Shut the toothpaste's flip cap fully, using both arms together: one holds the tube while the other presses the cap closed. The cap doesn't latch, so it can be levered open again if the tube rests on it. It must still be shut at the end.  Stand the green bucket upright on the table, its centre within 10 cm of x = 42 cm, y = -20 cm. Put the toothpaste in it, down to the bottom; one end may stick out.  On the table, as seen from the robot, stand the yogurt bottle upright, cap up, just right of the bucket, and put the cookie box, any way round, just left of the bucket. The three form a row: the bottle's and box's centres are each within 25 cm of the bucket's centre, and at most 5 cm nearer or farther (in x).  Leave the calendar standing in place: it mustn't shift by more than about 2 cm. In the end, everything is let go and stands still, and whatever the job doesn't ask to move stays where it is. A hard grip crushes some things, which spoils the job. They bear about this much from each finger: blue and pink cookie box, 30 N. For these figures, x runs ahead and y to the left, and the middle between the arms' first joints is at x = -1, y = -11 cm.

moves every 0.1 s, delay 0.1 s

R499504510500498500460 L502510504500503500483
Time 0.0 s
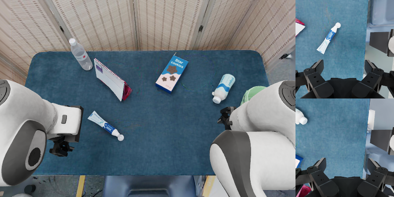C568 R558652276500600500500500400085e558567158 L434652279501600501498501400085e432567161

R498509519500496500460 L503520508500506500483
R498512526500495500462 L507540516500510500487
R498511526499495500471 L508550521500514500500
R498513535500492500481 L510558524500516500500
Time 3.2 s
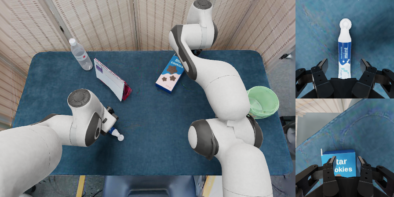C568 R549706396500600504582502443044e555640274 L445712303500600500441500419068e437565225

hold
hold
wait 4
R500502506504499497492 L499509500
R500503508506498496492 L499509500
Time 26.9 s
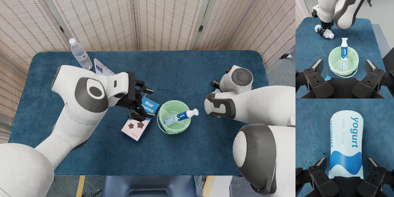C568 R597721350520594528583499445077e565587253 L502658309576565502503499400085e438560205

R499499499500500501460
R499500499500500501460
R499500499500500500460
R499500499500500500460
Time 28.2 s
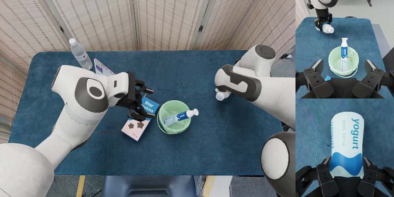C568 R594709346496600503577505437061e575583248 L502658309576565502503499400085e438560205

R481487472480505522490
R480489470480506522490
R478488468480506522490
R479487469481506522490
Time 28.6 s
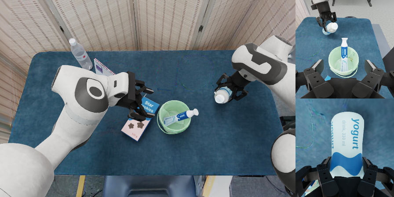C568 R586704333463589475569508428061e581587249 L502658309576565502503499400085e438560205

R479487468481506521490
R479486469480506522490
R480487470481506521490
R481487471482506521490
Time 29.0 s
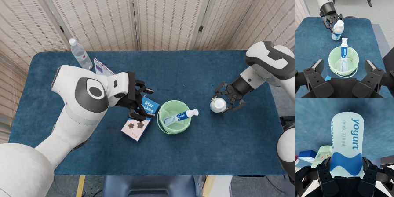C568 R576700318435563457559506419061e588593251 L502658309576565502503499400085e438560205

R485491476485505516490
R488494481488504513490
R493503491494502508490
R495508495497501505490
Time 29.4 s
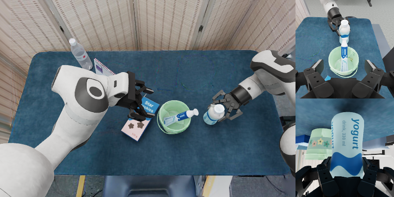C568 R570698308421537451553501415061e594599253 L502658309576565502503499400085e438560205

R499512500
R500512501
R501506502
hold
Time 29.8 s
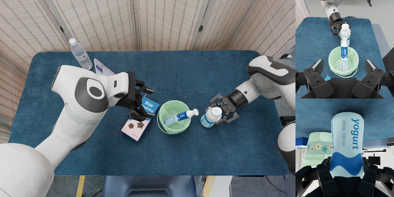C568 R569704307420534451552500415061e595603254 L502658309576565502503499400085e438560205

R501498501
R501498501
R501498501
hold
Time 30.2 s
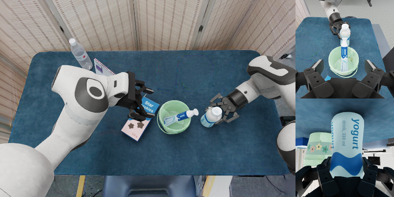C568 R569704308420535451552501415061e596603254 L502658309576565502503499400085e438560205

hold
hold
hold
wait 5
R500500500500500500524
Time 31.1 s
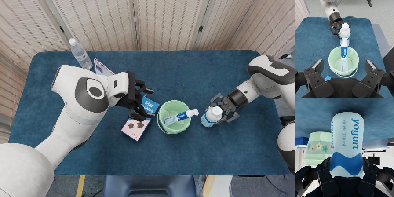C568 R569704308420534451552501415061e596603254 L502658309576565502503499400085e438560205

R501500500500500500524
R501500500500500500524
R502501501500501500518
R513497508500501500509
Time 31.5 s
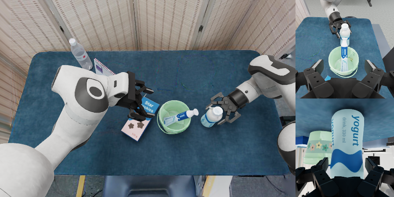C568 R570703308420534451552501415080e596604254 L502658309576565502503499400085e438560205

R524492515
R535479522
R537470524
R529465520
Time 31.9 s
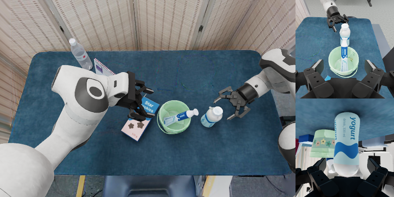C568 R580696314419534452551502414085e599607255 L502658309576565502503499400085e438560205

R522465515
R512475509
R509482508
R504495505
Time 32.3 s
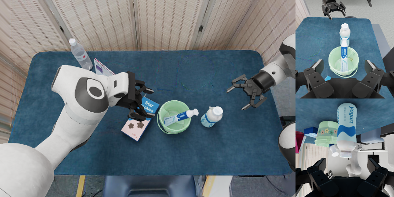C568 R589682319419534452552501414085e601610255 L502658309576565502503499400085e438560205

R501501503
R498504502
R498503502
R499503501
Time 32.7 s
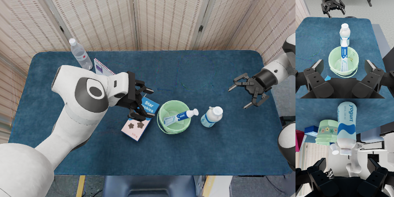C568 R590681320419534452552501414085e601611255 L502658309576565502503499400085e438560205

R499503501
R499502501
R500502501
R500502501
R500502501
R500502501
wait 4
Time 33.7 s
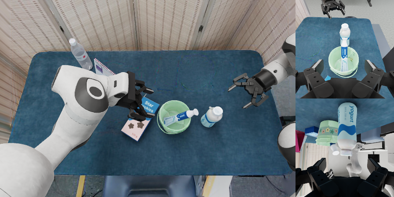C568 R590681320419534452552501414085e601612255 L502658309576565502503499400085e438560205

hold
hold
hold
hold
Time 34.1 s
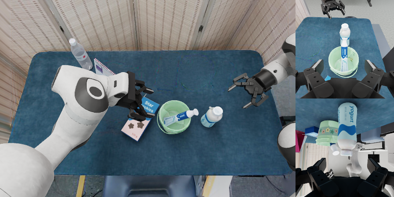C568 R590681320419534452552501414085e601612255 L502658309576565502503499400085e438560205

hold
hold
hold
hold
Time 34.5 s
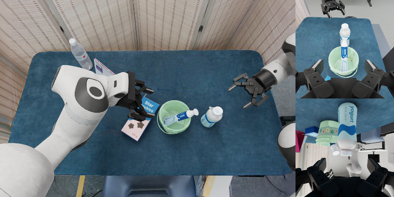C568 R590681320419534452552501414085e601612255 L502658309576565502503499400085e438560205

hold
hold
hold
hold
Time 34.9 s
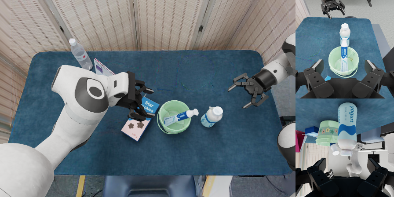C568 R590681320419534452552501414085e601612255 L502658309576565502503499400085e438560205

done
